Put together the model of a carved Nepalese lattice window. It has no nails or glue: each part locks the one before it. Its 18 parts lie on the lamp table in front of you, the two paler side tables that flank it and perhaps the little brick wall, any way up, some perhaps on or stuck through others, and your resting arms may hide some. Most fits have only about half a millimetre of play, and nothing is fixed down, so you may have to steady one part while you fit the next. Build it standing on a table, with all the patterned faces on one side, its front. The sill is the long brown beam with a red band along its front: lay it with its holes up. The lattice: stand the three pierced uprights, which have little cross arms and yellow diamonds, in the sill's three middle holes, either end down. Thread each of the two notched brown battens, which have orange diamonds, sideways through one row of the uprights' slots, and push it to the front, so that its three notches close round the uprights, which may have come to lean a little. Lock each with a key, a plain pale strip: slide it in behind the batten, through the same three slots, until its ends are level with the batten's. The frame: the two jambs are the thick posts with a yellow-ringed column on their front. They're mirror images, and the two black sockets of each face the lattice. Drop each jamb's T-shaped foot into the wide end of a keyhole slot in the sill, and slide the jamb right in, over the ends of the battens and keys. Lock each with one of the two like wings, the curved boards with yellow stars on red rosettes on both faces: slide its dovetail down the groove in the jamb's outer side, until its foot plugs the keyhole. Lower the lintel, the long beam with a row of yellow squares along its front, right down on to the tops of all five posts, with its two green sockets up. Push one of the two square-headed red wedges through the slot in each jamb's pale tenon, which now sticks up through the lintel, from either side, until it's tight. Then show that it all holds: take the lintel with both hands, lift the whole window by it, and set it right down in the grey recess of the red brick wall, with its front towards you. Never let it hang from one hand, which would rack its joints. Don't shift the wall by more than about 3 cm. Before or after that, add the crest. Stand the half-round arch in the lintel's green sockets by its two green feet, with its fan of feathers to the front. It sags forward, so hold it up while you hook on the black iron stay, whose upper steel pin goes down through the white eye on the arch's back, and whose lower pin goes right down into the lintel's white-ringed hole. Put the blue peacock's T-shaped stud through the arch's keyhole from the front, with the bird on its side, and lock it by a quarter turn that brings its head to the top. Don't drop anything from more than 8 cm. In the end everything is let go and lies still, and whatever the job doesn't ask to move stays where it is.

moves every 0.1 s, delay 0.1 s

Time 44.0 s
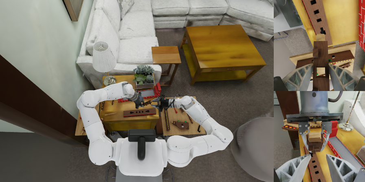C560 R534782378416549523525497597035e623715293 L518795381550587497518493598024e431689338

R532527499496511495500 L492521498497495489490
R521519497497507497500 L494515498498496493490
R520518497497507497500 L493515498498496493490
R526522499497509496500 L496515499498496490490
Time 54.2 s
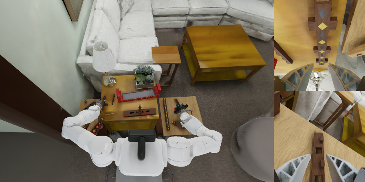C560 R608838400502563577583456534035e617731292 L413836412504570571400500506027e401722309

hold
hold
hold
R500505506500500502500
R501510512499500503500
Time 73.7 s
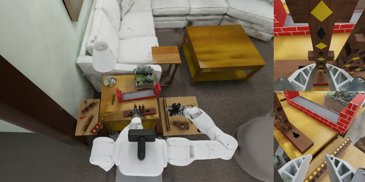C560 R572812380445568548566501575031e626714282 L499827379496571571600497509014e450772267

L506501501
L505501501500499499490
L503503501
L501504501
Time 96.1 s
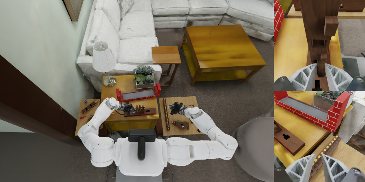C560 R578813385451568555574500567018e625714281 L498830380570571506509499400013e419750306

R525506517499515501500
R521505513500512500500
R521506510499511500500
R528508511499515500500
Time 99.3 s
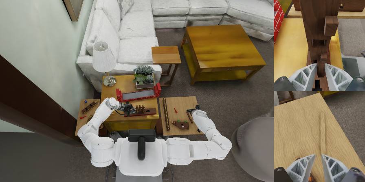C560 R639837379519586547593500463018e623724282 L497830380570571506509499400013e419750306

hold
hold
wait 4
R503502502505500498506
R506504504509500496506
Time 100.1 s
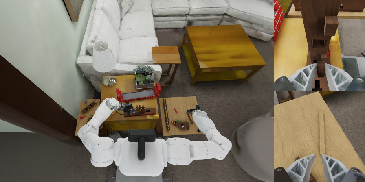C560 R639837380520585549593500462019e622724282 L497830380570571506509499400013e419750306

R504508500508499496500
R500508497504499498500
R501506497503499498500
R503504501505499497500
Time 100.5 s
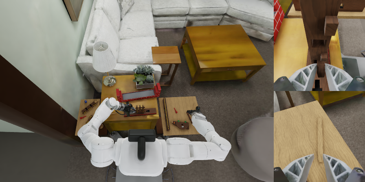C560 R641838381523578557593500463023e622725280 L497830380570571506509499400013e419750306

R503506499506499497500
R502507499506499498500
R502507498505499498500
R501505498
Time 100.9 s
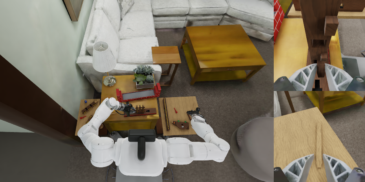C560 R643839382525572565593500464023e621727279 L497830380570571506509499400013e419750306

R499503498
hold
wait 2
R502506505
R504513511
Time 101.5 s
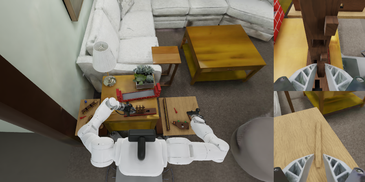C560 R643840382526571566593500464023e620729280 L497830380570571506509499400013e419750306

R503514513
R501511513
R501509512
R501509511
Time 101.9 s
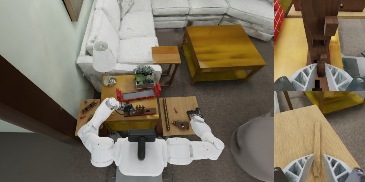C560 R645845386526571566593499464023e617734283 L497830380570571506509499400013e419750306

R500506507501500500477
R499502503501500500477
R499500501500500500490
R499500500500499500490
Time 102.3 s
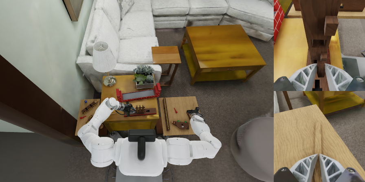C560 R645847388526570566593499464011e615737285 L497830380570571506509499400013e419750306

R499500500500499500490
R500496500
R501491500
R502480499
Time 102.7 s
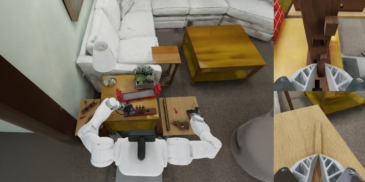C560 R644846388525571566594500465011e616736285 L497830380570571506509499400013e419750306

R503470500
R505478500
R505491499
R502499498
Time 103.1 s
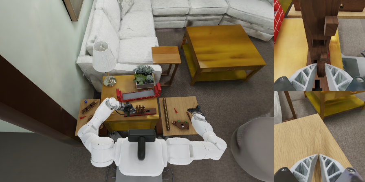C560 R645838389525570566594500465011e619731282 L497830380570571506509499400013e419750306

hold
hold
hold
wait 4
R487495496499497504490 L500500500500500500514
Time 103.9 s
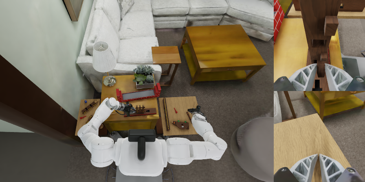C560 R645838388525570566594499465011e620730282 L497830380570571506509499400013e419750306

R473490492498493508490 L500500500500500500508
R469486490498491508490
R484491492499494504490 L502497502
R483492492499494505490 L502497502
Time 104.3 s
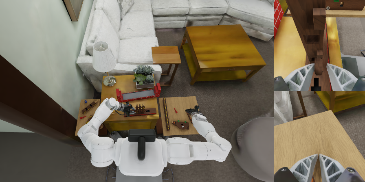C560 R635835386512574567596508473011e623724280 L497831379570571506509499400021e418750306

R474490490498493508490 L502497502
R469487489498491508491 L502497502
R483491493499494504491 L502497502
R483491492499495505490 L498493501
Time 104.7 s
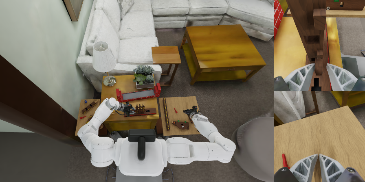C560 R624831383498575566597518483011e625718278 L497831379570571506509499400021e418750306

R473489491498493508490 L494490500
R468487489498491508491 L489489501
R482491494499494505491 L493493501
R482492493499494505491 L491488499501501500500
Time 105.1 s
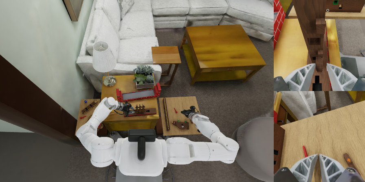C560 R613827379484576563596527492011e626713277 L495827380570571506509499400021e416749305

R474489491498493507491 L487480496502503500500
R468487489498492509491 L483475497502503500500
R482492494499495505491 L490484498
R482493494499494505490 L499486498504505500500
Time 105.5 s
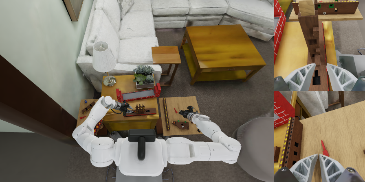C560 R603823376470575559593537500011e627710277 L490820378571571504506501400021e412746303

R472489491498492508491 L504482494506509500500
R468486491498491509491 L505479493507511500500
R481490496500495505490 L503487496504507500500
R482490497500495505491 L503487495504506501500
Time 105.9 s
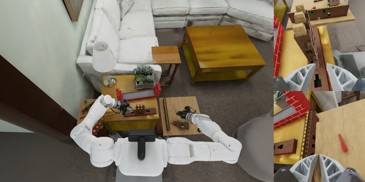C560 R593819372457573554588546508011e627709277 L491814376571570501494508400021e410743303

R473488492498492508491 L504483493505509501500
R467486492499491509490 L506479492506511500500
R480491497500495505491 L503487496504507500500
R478492495499495506491 L502487496505507500500
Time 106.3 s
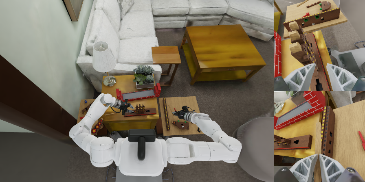C560 R583815369445569547582555516011e627709277 L493807373571570498483514403021e408741304

R471488492499492508491 L503484493506509501500
R466486492499491509491 L505479493507510501500
R479491497500495506490 L504486496504507500500
R477491497500495506491 L503487496504507500500
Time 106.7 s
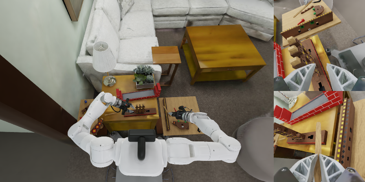C560 R572811366434564540574563522011e626711278 L495801371570571494471521407021e407739305

R471488493499492508491 L504483494505509500500
R465485492498491510491 L506479493507511500500
R479491497500495506491 L503487497505506500500
R478491497500495506491 L503486497504506500500
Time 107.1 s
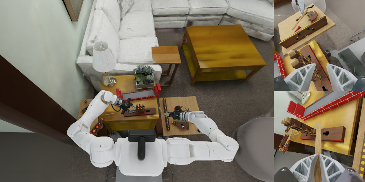C560 R562807362424557531565571528011e626714279 L496795368570571490460527412021e406737306

R471488492499492508491 L503482494506509500500e495487506
R465486492499491510491 L506478494507511500500e495484508
R478492496499495506491 L502487497504507501500
R477492496499495506491 L503486496504507501500
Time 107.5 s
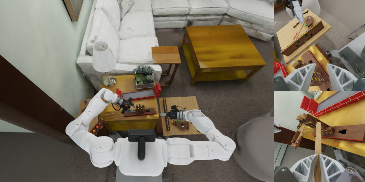C560 R551802359416549523554578532011e624719281 L498788366569572487450533420021e405734308

R471489491498492508491 L505483493506509500500
R465487490498491510491 L507479493507511500500
R477491496500495506490 L503486496504506500500e496486505
R477491496500495506491 L502493500e495486503
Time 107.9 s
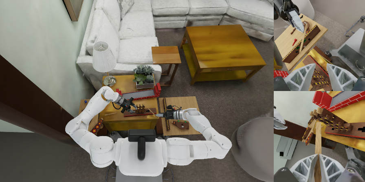C560 R541798356410541513543583535011e622724284 L500782363567573484441538429021e405731310

R471488491499492508490 L498500501
R467487491498491509490 L500500501
R477491496499494506490e491517507
R481493497500496505490e492514505
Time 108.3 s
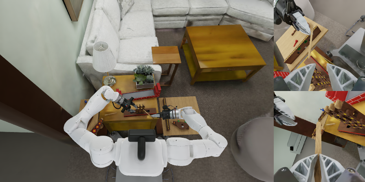C560 R531794353405532503531588537011e619729287 L500781363566573484440539430021e404728310

R481493495499496506490 Le497491501
R482494494499495505490 Le496490502
R485495497500496504490 L498500501
R488495498500497503490
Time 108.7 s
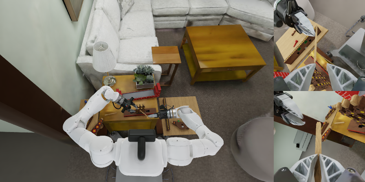C560 R524791351403526497523590538011e617733289 L500781363566573484440539430021e403726311

R490497497499498503490
R492497498
R493499498500498502490
R494498498 Le497492501
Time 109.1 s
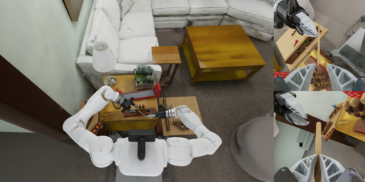C560 R521790350403522495519591538011e615735290 L500781363566573484440539430021e403726311

R494498499499498501490 Le497491501
R494497498499498502490 L498500500
R494498499
R497500500
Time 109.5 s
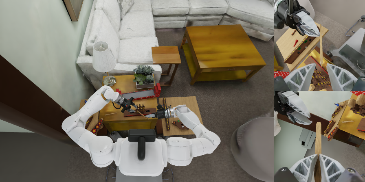C560 R519789349402520492516591537011e614736291 L500781363566573484441539429021e403724311

hold
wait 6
L505507498
L509512497
L508512495
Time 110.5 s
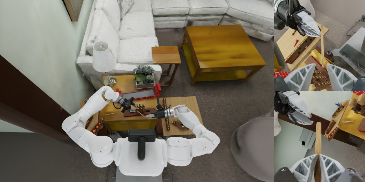C560 R519789349402520492516591538011e614736291 L501782363567573485441539430021e403724311

L507510496500500499500
L506509498
L506509497
L504505498
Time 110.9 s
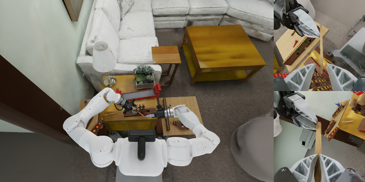C560 R519789349402520492516591538011e614736291 L503786362567572485441540430021e404726312

L504505498
L504506499
L505507498
L505507498
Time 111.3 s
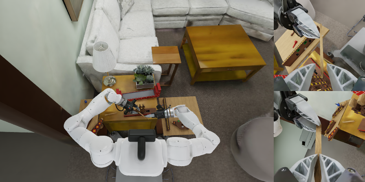C560 R519789349402520492516591538011e614736291 L505787361567572485441540430021e404727312

L502505499499499501480
L500502500499499501480
L500501500500500500492
hold
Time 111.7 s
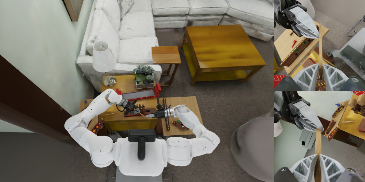C560 R519789349402520492516591538011e614736292 L506789361567573485441539429005e405727312

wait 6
R499500500500500500514
R499500500500500500512
R500500499500500500509
R500500500
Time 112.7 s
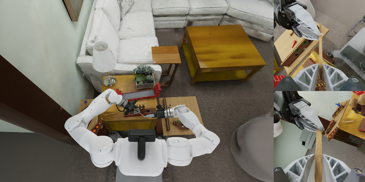C560 R519789349402520492515591538022e614736291 L506789361567572485441540429005e405727312

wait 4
R510499501
R519497502
R530500507503499498500
R534502510507498497500
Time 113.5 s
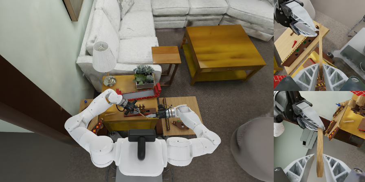C560 R523788349402519491515591538022e615735292 L506789361567572485441540429005e405727312

R521510516512495495500 L486505504496493500496
R505517518515493494500 L473509509492486500496
R496509513510495497500 L478508508494490501496
R495508512509495498500 L480510507495491500496
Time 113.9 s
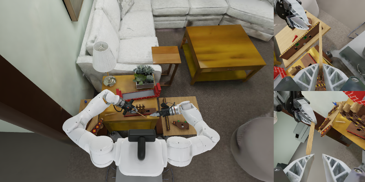C560 R530793354405528488518583553022e614734296 L500791363568572488449535421005e402727309

R497515514513493496500 L476514508493487499496
R496510512510495497500 L477514507494489500496
R495508512509495497500 L479515506494490500496
R496515512512494496500e492498517 L477518508493488500496
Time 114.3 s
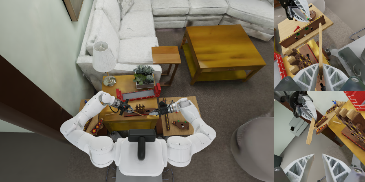C560 R529798358407535485517574565022e610736302 L492795366570571492461528412005e400726306

R496511512510495497500e493496516 L477518507493489501496
R498509513510495496500 L479520506494490500496
R498512515512494496500 L478524507493488500496
R496512512510494497500 L477525505493489500496
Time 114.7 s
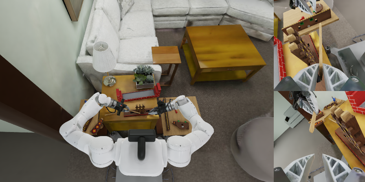C560 R529803363411542484515562577022e608735307 L483802370571570497476520405005e399727303

R495511511510494497500 L478526505494490500496
R496512512511494496500 L478528506493489500496
R496513512511495496500 L478530506493489500496
R496512512511495496500 L479531506494489500496
